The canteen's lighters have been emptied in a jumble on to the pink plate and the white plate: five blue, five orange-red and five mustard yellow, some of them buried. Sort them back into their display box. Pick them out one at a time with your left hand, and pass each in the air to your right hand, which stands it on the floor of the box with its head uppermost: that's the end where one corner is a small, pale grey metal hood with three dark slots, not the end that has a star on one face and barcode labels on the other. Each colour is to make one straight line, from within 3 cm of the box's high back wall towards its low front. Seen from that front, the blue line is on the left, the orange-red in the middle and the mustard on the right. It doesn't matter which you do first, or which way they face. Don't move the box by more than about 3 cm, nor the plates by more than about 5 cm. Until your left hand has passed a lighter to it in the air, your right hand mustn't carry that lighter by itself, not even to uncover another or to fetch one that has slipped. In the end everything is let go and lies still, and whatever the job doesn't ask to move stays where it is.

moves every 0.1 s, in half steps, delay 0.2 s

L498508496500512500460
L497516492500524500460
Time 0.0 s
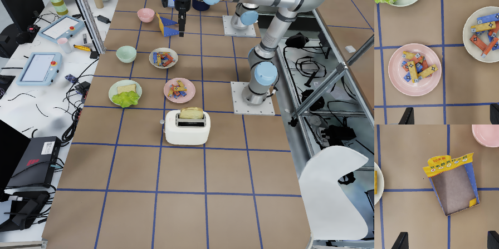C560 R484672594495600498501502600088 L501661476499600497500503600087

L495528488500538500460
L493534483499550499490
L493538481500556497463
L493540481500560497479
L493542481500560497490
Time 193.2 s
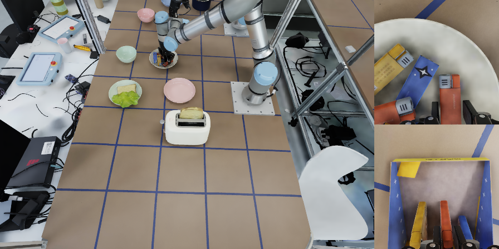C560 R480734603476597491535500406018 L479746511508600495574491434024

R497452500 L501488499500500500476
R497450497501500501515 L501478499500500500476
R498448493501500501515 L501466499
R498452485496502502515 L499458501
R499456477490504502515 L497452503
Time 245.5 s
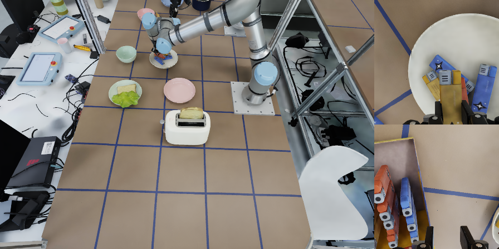C560 R481719583475592472524478406033 L469729523513591540454541422025

R493486469482508500500 L507484522504438474490
R493486469483508498500 L507484522506438473490
R494488468481508497500 L507484522506438473490
R494488468481508497500 L507484522506438473490
R491488468481508497500 L507484522506440473490
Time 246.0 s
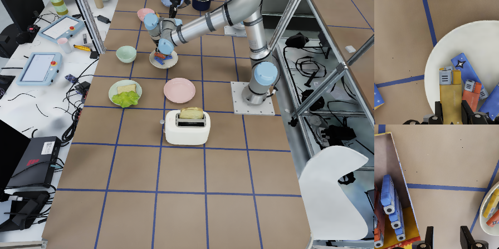C560 R480717578474590464520469407033 L470727527511588546487547413025

R491486468481508497500 L507484522506440470490
R491486468481508497500 L508484524506440470490
R491486468481508497500 L508486524507440468490
R493486469481506497500 L508486524507440468490
R493488469481506497500 L508486524508442467490
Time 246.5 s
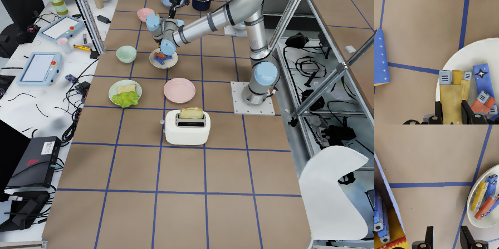C560 R479715573474586457516460410033 L471725531509585552522549416025

R493488469481506497500 L508484524508442467490
R493488469481506497500 L508484524507442466490
R493486469481508497500 L508484524507442466490
R493486469481508497500 L507484525508444464490
R493486466481508497500 L507484525508444464490
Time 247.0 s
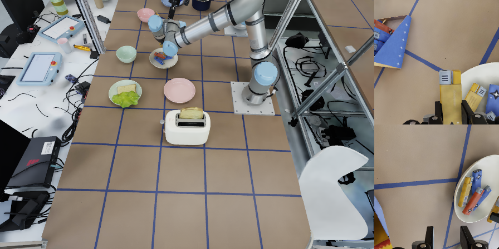C560 R479714569474582450512451414033 L473723534506582557555545429025

R494488468481506497500 L507484525509444463490
R494488468483506495500 L508484524508446464490
R496490475486504495500 L505488518507458471490
R496492475487504496500 L507488517507462474490
R495490476487504496500 L505488515507464474490
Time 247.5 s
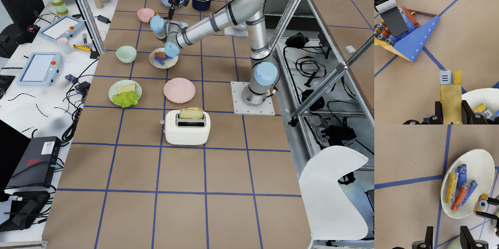C560 R478712564474578443508443418033 L473722538504578562580534451025

R495492479489504498500 L506490514506466476490
R495492479489504498500 L506490514506468476490
R496492480489504498500 L506490514506468478490
R496492480489502498500 L505490512506470478490
R498492482490502496500 L505490512505474480490
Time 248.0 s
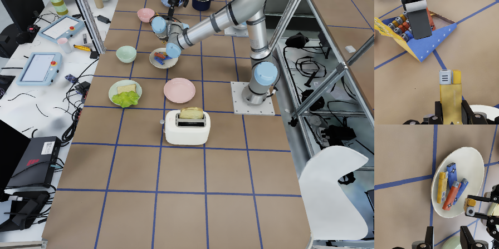C560 R477711561474575439505438421033 L474721540503576565591525467025

R498494485491502498500 L503490511505476483490
R496494486491502498500 L503492511505478483490
R496494486493502499500 L503492508503480484490
R496494486493502499500 L503492508505482486490
R497494489494502497500 L503492508504484487490
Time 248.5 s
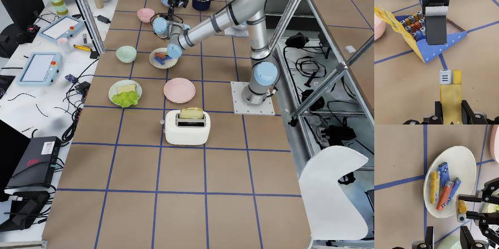C560 R477710559474573436503435424033 L475720542502574567597516480025

R497496489494502497500 L502492507502484489490
R498496490 L503494506502488491490
R498496490 L503494506502488491490
R498496490496500499500 L503494506502488491490
R498496490 L503494506504488490490
